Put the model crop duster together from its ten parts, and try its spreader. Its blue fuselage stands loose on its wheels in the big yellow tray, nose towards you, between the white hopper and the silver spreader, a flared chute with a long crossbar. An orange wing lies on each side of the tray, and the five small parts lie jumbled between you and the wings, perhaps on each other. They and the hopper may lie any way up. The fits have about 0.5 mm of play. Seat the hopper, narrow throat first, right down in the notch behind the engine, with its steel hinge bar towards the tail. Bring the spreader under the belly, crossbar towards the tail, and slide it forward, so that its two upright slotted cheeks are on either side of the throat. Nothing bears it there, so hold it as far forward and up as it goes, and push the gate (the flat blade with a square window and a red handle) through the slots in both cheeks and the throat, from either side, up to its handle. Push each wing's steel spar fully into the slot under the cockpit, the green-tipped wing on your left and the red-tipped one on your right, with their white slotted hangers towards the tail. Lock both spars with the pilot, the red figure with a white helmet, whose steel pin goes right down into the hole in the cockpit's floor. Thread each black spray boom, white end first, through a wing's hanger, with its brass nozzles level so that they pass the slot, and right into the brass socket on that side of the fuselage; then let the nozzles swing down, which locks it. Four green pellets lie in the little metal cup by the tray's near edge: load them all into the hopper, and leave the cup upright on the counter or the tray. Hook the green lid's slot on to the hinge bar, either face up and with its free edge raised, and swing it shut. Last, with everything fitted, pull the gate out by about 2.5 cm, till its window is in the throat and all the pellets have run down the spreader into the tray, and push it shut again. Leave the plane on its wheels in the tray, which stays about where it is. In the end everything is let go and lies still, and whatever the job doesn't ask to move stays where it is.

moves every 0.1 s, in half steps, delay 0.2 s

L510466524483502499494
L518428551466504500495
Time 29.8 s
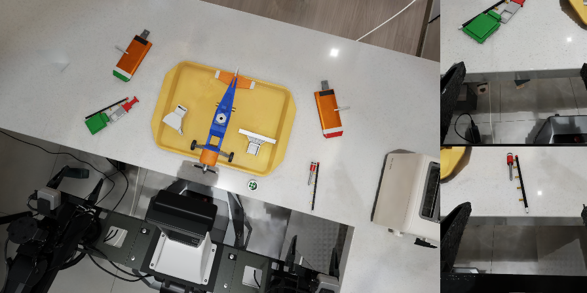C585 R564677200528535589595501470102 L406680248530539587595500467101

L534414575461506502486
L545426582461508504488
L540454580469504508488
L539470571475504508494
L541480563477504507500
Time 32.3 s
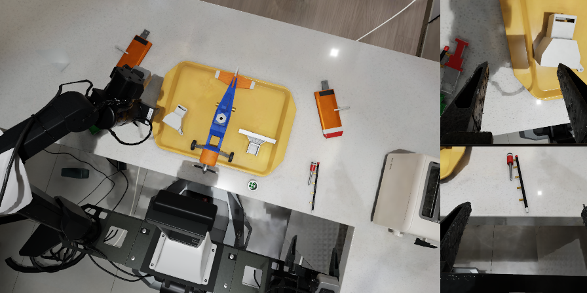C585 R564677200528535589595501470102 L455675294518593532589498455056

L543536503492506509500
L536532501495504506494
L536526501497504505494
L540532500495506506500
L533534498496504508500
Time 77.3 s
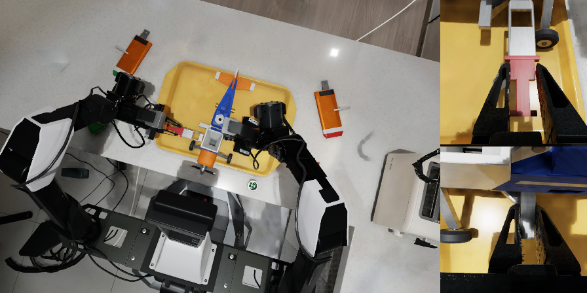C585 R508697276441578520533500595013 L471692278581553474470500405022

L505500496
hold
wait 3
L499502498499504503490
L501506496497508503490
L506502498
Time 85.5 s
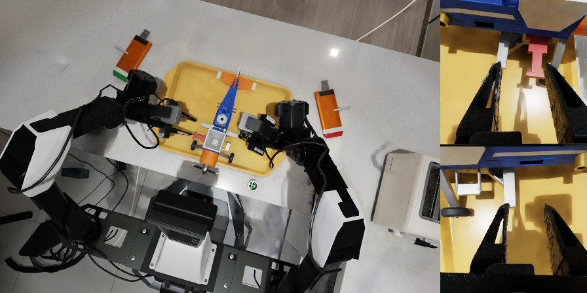C585 R522685279442575532547498588034 L479681283584553488486499401039

R605482534513540508500 L426494597503448501500
R606496531513540506523 L425508600502448499519
R606504531513540506523 L425516600502448499518
R604510530511540507527 L422518598503446501520
R605516532511542507516 L422516598503448501511
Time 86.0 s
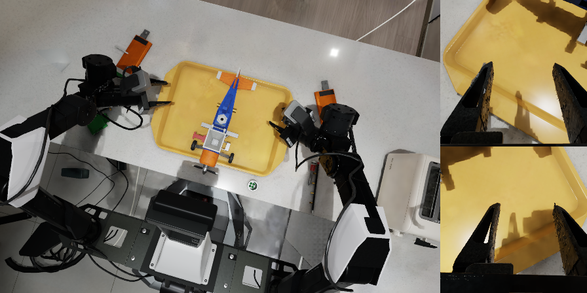C585 R550681289454564561577495564063 L460679311579552531537500407063

R605522532511540507513 L423520596502450499514
R604528530511540507506 L426524597502448499509
R599546527509538508500 L429538592502450499505
R594560525506536506500 L431552587502454499500
R585578523504534507500 L436568583500458500500
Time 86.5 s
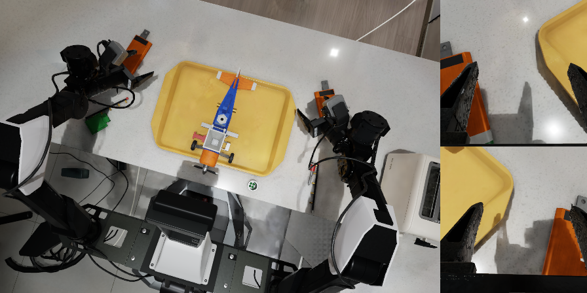C585 R572684297472553580593495536079 L444684332560551561571500430078

R579588523504530507500 L441576580500460500500
R543576524501516504500 L474562557500478500500
R512562524497506503500 L504544532500494500500
R497532516 L509516516
R493510511 L507500508
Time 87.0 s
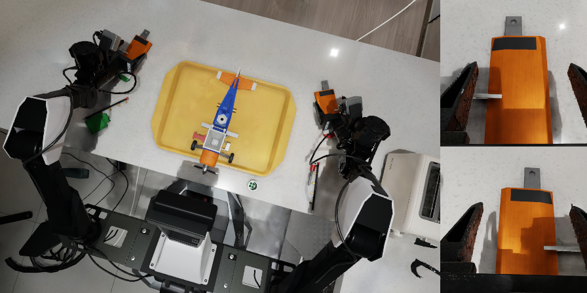C585 R587699303486550585599499517079 L434699348543552574587500450079

R495502504 L501496504
R497498503 L501496502
R497500503 L501496502
hold
hold
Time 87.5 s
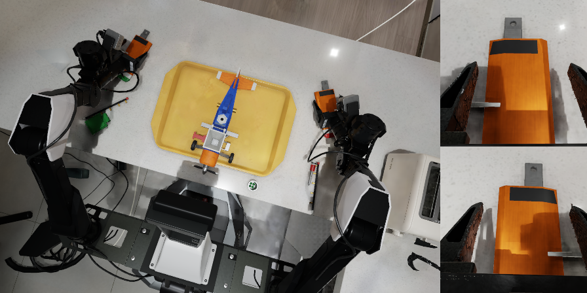C585 R586700304486550586599499517079 L434699349543551574587500450079

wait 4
R501508508503498501500 L503506510
R500514515 L504512518499502498500
R500518515501498502500 L501518516
R497518511 L501522510
R497516509 L502518508
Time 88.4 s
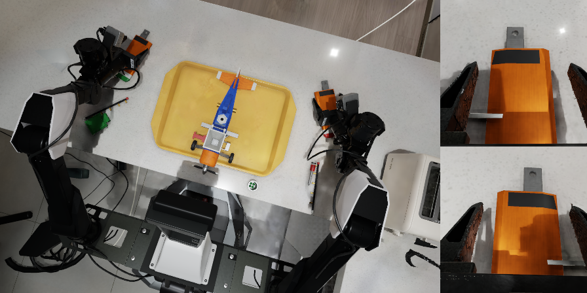C585 R586701306485549586599499517079 L435700352544550575586500449079

R499516509 L504516507
R499516509 L504518507
R499516509 L506518506
R499514504 L506514505
R500514500498500501460 L503508501499502498460
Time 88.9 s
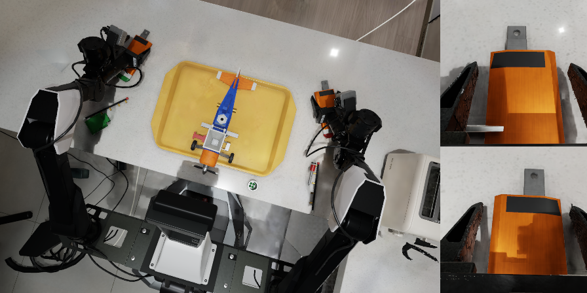C585 R586703309484548587598499518079 L436703354544550575586500449079

R499512498498500501460 L500504500499500498460
R501512497498500501460 L500504500500500500460
R501512497498500501460 L499504498500500500460
R501512496496500501460 L499504498500500500460
R501512496496500501460 L500504500500500500460
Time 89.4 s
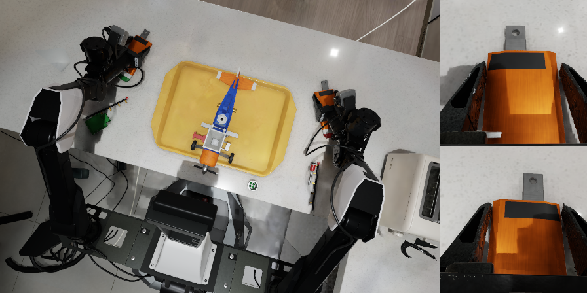C585 R586703310484547587598499518064 L437703354544550575586500449064

R501510497 L498502501
R501510497
R499508496
R499508496
R499508496
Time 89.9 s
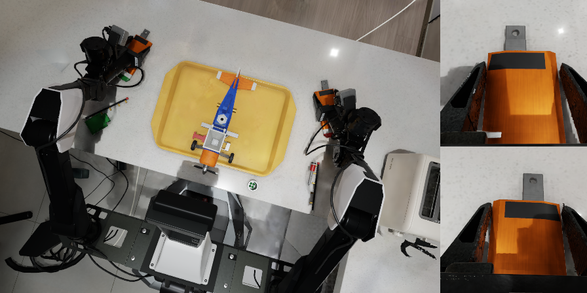C585 R586703310484547587598499518064 L437703354544549575586500449064

R499508496
R499508496
R499508496
R499506496
R499506496
R499506498
R499506498
R499506498
R499506498
R499506498
R499506498
R499506498
R499506498
R499506498500500500514
R499506498
R499506498
R497504499498500501491
R496504499498500501490
R497506499499500498494
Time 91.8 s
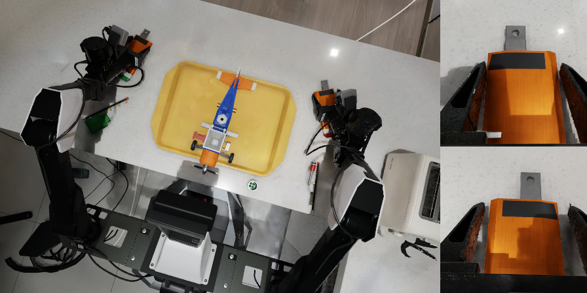C585 R586703310484547587598500518072 L437703354544549575586500449064

R497504499
R498504501
R498504501
R498504501
R497512499 L501454497500502500490
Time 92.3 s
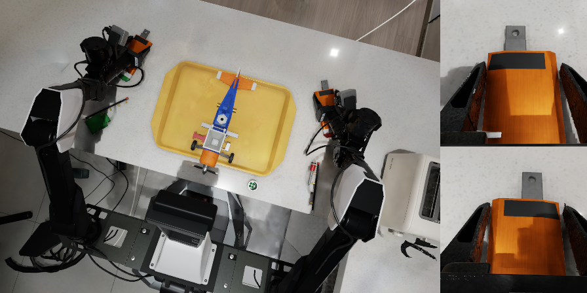C585 R586703310484547587598500518067 L437703354544549575586500449064

R497518499 L502408493500504500490
R497518499 L526396464502524499490
R497518499 L550390446512542498490
R497518499 L559414427510550497490
R497518499 L562440417506552498490
R497518499 L561456415506552498490
